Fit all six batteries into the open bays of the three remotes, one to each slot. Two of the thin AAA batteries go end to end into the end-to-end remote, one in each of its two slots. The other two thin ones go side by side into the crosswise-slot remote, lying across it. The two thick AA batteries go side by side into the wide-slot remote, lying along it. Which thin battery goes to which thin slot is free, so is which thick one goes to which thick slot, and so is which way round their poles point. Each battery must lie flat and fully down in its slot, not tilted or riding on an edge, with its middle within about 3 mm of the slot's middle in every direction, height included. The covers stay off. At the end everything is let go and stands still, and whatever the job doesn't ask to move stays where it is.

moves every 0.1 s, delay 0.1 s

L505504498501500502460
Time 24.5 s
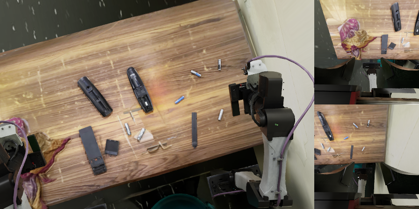C583 R572785292489588547597500522087 L398786248486588545596501527087

L511508497501501503460
L526518500505505505460
L538520504510509507481
L553528513515515507489
L560532524520518506500
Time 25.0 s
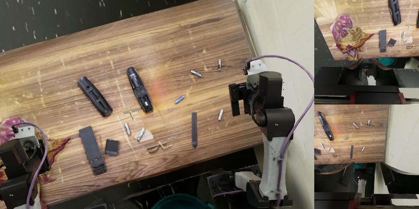C583 R572785292489588547597500522087 L409796246490589544599502517031

L568539533523520503500
L573542540524520501500
L577544545524518498500
L580545549522516496500
L579542549520512494500
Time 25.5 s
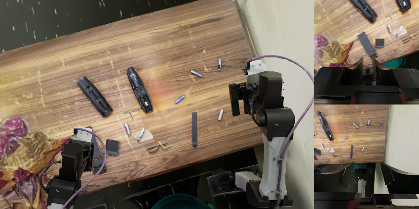C583 R572785292489588547597500522087 L440821251508583555598504481030

L578542549517509493500
L571536544516505492500
L565529541516503491500
L553515537515501491500
L545506534513500492500
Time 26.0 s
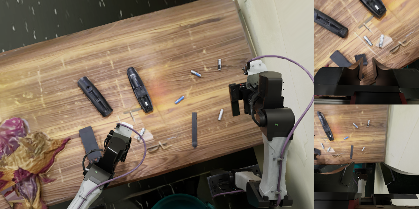C583 R572785292489588547597500522087 L469844261522578559593501464030

L531498528511498494500
L522494523508498496500
L517492520507498497500
L515493519505499498500
L515496515504500499500
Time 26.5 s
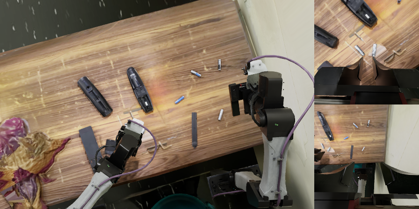C583 R572785292489588547597500522087 L477849266525575562593500463030

L514498512503501499500
L516496509502503498500
L517494507502505498500
L516492508503505497500
L514492507503505497500
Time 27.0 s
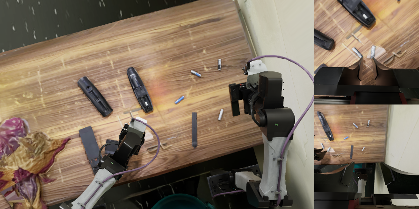C583 R572785292489588547597500522087 L479852267525576560592500462030

L513492507503504498500
L512492507503504498500
L511492507503504498500
L511492507503503498500
L511492507503503498500
L511492508503503498500
L511492508503503498500
L511492507503503498500
L511492507503503498500
L511491508503503498500
L511491508503503498500
L511491508503503498500
L511492507503503498500
L511492507503503498500
L509493505503503498500
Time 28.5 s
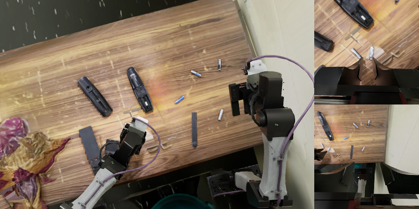C583 R572785292489588547597500522087 L481851267526575560592499461030

L508494505503503499500
L508495505503503499500
L508495505503503499500
L508495505502503499500
L507495504502503499500
L507495504502503499500
L507495504502502499500
L507495504502502499500
L507500503501502500500
L507505503499501501500
L510505505
L514503507500502500500
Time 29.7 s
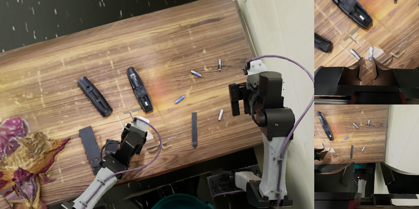C583 R572785292489588547597500522087 L482853267526576559592499460030

L513501506500502500500
L510502505
L508502503
L507501503
L507498504
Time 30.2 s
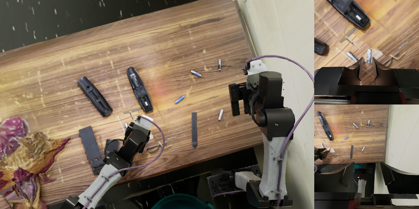C583 R572785292489588547597500522087 L484855268526578557591500459030

L506497504
L506496504
L506496505
L506496505
L506496504
L506496504
L506496505
L506496505
L506496504
L506496504
L506496504
L506496505
L506496504
L506496504
L505497504
L505497504
L505497504
L505497504
L505497504
L504497504
L502497503
L501499502
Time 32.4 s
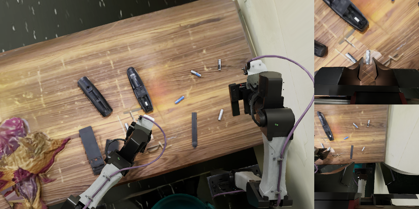C583 R572785292489588547597500522087 L485855269527577558591500458030

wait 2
L501500501
L501501501
L501503501
L501505501499500501500
L500505500
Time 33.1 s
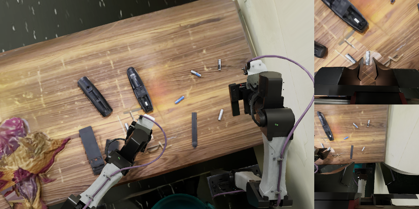C583 R572785292489588547597500522087 L486855269527577558591499458030

L500504500
L499502499
hold
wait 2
R500504501501501500460 L500501500500500500469
R500508502503501500460 L500501500500500500469
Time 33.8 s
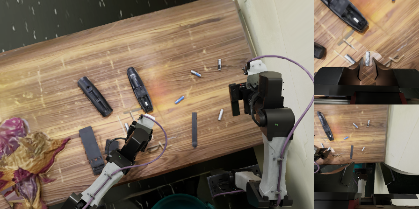C583 R572785292489588547597500522079 L486856269527577557591500458022

R500519511506503500460 L500501500500500500486
R500524520512504500479 L500501499500500500487
R499531534517506500486 L500501499500500500487
R498535547521508500500
R498543559523509501500 L501489502502500498490
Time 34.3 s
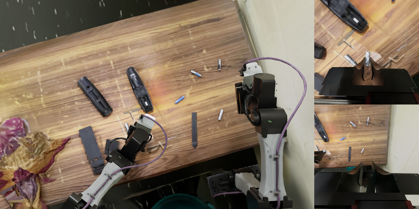C583 R572799295491588547598499520028 L486856270527577558591500458014

R498548567525510502500 L502477504505500496490
R498550571526511502500 L504460505509500493490
R497547574527512503500 L505444507512500491490
R497543574527512503500 L500439506513498491490
R498540571527512503500 L494445503510495494490
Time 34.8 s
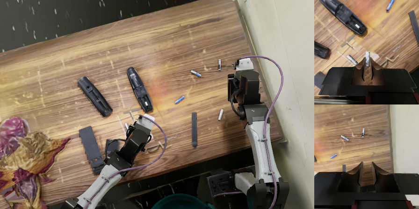C583 R572828311497579561600497509028 L487848271531572562591498458014

R498530564525510504500 L485465507501486498490
R497523560524509504500 L477480513492477501490
R496514550521507503500 L471491525485466502490
R495509540517506503500 L467505532478458504490
R493500531513503502500 L461516533474451506490
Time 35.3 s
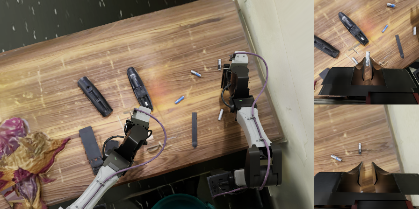C583 R572847328502568573600499499028 L488833279524569568596491474014

R493495526510502502500 L459518529474448507490
R493495521507501501500 L460517521477450508490
R492495521506501501500 L461517515481452509490
R492495520505501501500 L463519503484462510490
R493496518505501501500 L466520495486471511490
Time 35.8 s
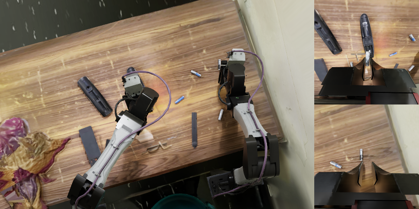C583 R570850333502565576600499498028 L484837299491583556595490530014

R494496516504501501500 L473519486488482511490
R495495514504501501500 L481516485490489510490
R496493514505501501500 L485515484492494509490
R496492512505501501500 L488514486493497509490
R496492512505501501500 L492513490494498507490
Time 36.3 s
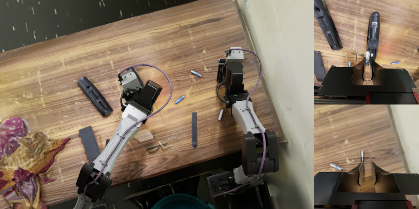C583 R569851334501566575600499499028 L482842300480586546589496546014

R496492512505501501500 L496513492495500506490
R496492512505501501500 L500511496496501503490
R496492512505501501500 L504508498498503500490
R497492512505501501500 L502505498498502500490
R497493512504501501500 L501504497
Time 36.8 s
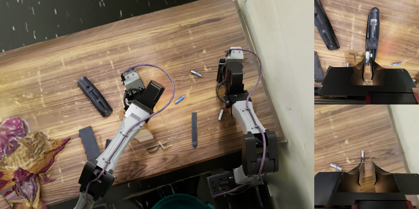C583 R569851334501565576600500499028 L484845300480587546589496545014

R497493510504501500500 L498505495497502502490
R498494509503501500500 L497505495497502502490
R498495508503501500500 L497505494496502503490
R498495508503501501500 L497505494496501503490
R499495507503501501500 L496505494496501503490
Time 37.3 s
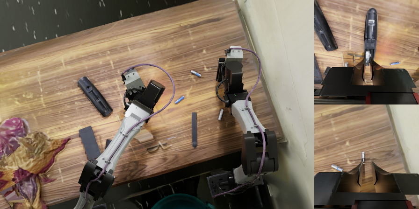C583 R568851335501565576600499499028 L485845301482587547589494545014

R499495507503501501500 L495505492496501503490
R499495507503501500500 L495505492496501503490
R499495507503501500500 L494506492496501503490
R499495507503501500500 L494505492496501503490
R498495507503501501500 L494505492496501503490
R498495507503501501500 L495506492496501503490
R498495507 L494505492496501503490
R499496506 L494505492496501503490
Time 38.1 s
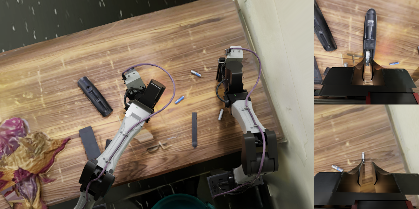C583 R568850336502564577600500498028 L485845301482586547589494545014

R499496506 L495505492496501503490
R499497505 L494505492496501503490
R499496505 L494505492496501503490
R499497505 L495505492496501503490
R499497505 L494505492496501503490
R499497505 L494505492496501503490
R499497505 L494505492496501503490
R499497505 L494506492496501503490
R499497505 L494505492496501503490
R499497503 L494505492496501503490
R499498502 L495505492496501503490
L494505492496501503490
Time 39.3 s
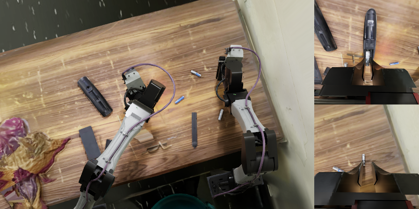C583 R568850337502563578600500497028 L485845301482586547589494545014

L494505492496501503490
R497503502500499500500 L498507495497501502490
R495506504499499500500 L501509498498500501490
R492507505498498500500 L502511497
R491506506 L502512497498501502490
R493506503 L501514496497501502490
R496509500497499499500 L499517495496500503490
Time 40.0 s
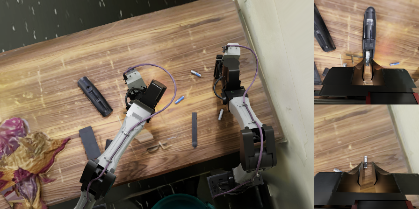C583 R565851339500563577600500499028 L486847301482587547589494544014

R499509499 L497516495496500503490
R500506499 L497513495496500502490
R501503498 L497508496497500502490
R501502498 L498505496
R500502498 L497505496
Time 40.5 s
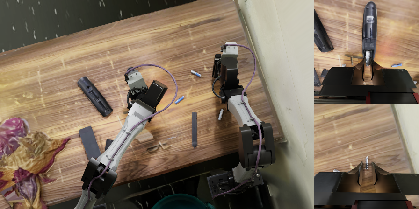C583 R565853340500564577600500500028 L486850301481587545590496544014

R500502498 L497505496
R500502498 L497504497
R501503497 L497504497
R501503497 L497504496
R501503497 L497504496
R501503497 L498504497
R501503497 L497504497
R501503497 L497504497
R501503497 L498503496
R501503497 L497503496
R501503497 L497504496
R501503497 L497503496
R501503497 L497504496
R501503498 L497503496
R500502498 L497503496
R500502499 L497503496
L497503496
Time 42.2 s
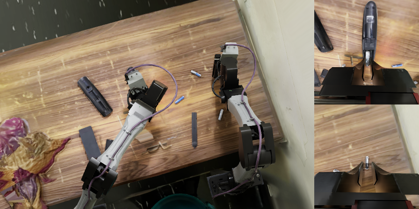C583 R565853339500565576600500500028 L486850301481587545590497544014

L497504496
L497503497
L497503497
L498503497
L498503497
L498502497
L497501496
L497501496
R499500500 L499502498499500501490
R499501500 L501502499500500500490
R499503500 L501504498499500501490
R499505501499500500500 L500507498
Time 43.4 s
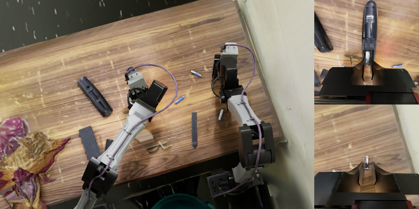C583 R565854339501565576600500499028 L486851301481587545590497544013

R499505501 L500508498
R499503501 L499508498
L498507499
L498507498
L498507497
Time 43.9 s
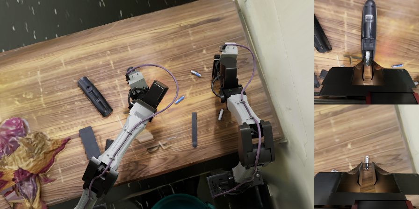C583 R565855339501566575600500499028 L487851301481587545590496544013

L497508497
L497508497
L497508497
L497508496497500502490
L497508496497500502490
L497507496
L497504497
L497502497
L498502497
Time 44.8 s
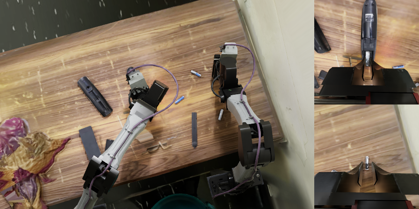C583 R565855339501566575600499499028 L487853301481588544590497544013

L498502497
L498502497
L498501497
L498501497
L498501498
L498501498
L498501498
L498501497
L498501497
L498501497
L498501497
L498501497
L498501497
L498501498
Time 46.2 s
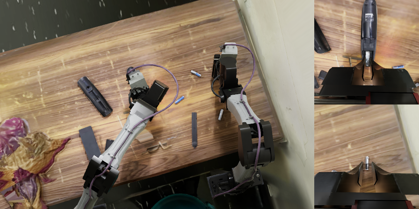C583 R565855340501566575600499499028 L487853301481588544590497544013

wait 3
L498497498
L498493497501500500490
L497491496
L496489495
L496489496
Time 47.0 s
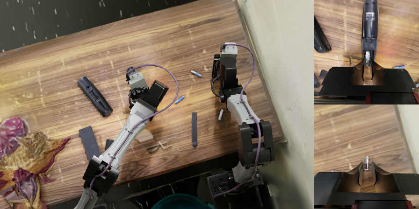C583 R565855340501566575600499499028 L486853301480588543590499544013

L497488497
L498487499
L499489499
L499492500501500499490
L500496501
L500496501
L500495501
L500495501
L500495501
L500495501
L500495501
L500495501
L500496501
L499496501
L499496500
L499496500
L499496500
L499496500
L499496500
L499496500
L499496500
L499496500
L499496500
L499496500
L499496500
L500496501
L500496501
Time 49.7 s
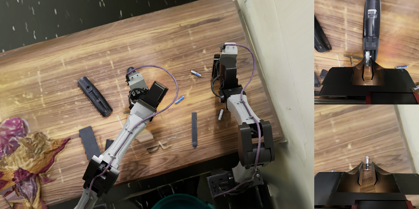C583 R565855340501566576600499499028 L486854300480588542590499544013

L500496501
L500496501
L500496501
L501484503503500498490
L502471505506500497490
L503459506508500495490
L503451506510500494490
L502459505508500495490
L502470503506500497490
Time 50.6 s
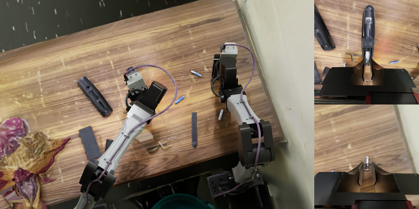C583 R565855340501566576600499499028 L487844301484586548590492543013

L493488497500499500490
L485498492496499503490
L479503487493499505490
L475505485491499506490
L477511488491499507490
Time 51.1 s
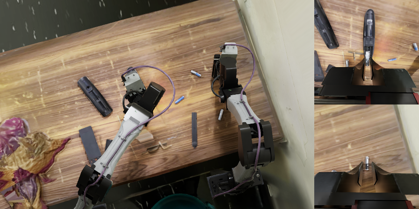C583 R565855340501566576600499499028 L485841299483586548590493544013

L481517490491500507490
L488518493492501506490
L492520496493501505490
L496519497494501504490
L501518499495502504490
